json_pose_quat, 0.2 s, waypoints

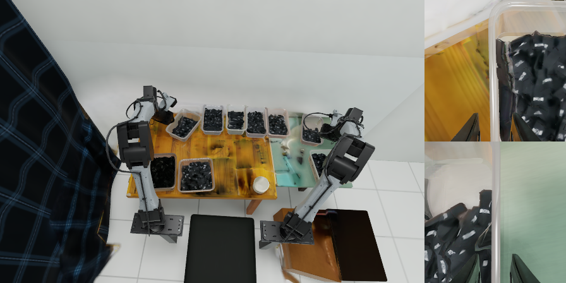R 466 -490 53, 48 2 -87, -18 -97 -13, 25. L 489 278 80, 40 -31 -86, -45 -89 11, 25. Camera -163 42 969, 52 2 -86, 6 -100 1
{"right": {"position": [0.466, -0.490, 0.053], "rotation": [0.039, -0.962, 0.105, -0.247], "gripper": 0.025}, "left": {"position": [0.489, 0.278, 0.080], "rotation": [0.110, 0.942, -0.209, 0.237], "gripper": 0.025}}

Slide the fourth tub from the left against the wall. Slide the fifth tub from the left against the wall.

{"right": {"position": [0.468, -0.488, 0.045], "rotation": [0.035, -0.964, 0.106, -0.240], "gripper": 0.026}, "left": {"position": [0.488, 0.275, 0.054], "rotation": [0.106, 0.948, -0.202, 0.221], "gripper": 0.026}}
